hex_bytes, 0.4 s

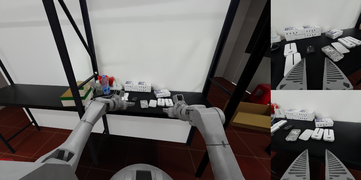R 230 492 633, -8 56 82, 100 0 9, 53. L -48 506 748, 43 47 77, 87 0 -48, 61. Base. Camera 557, 0 46 89, 100 1 0

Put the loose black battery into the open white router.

8008008008008008009038008008008008008008058D276D83A
